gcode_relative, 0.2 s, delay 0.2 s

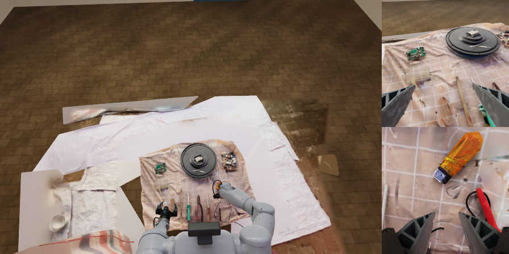R 296 -188 35, 4 4 -100, 24 -97 -3, 33. L 238 196 196, 78 -12 -62, -15 -99 0, 83. Camera 58 39 1578, 49 -1 -87, -4 -100 -1

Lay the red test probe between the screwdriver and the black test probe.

T1 G91 G1 X-0.2 Y-7.0 Z1.8 A-0.2 B0.4 C-0.2 S31.7
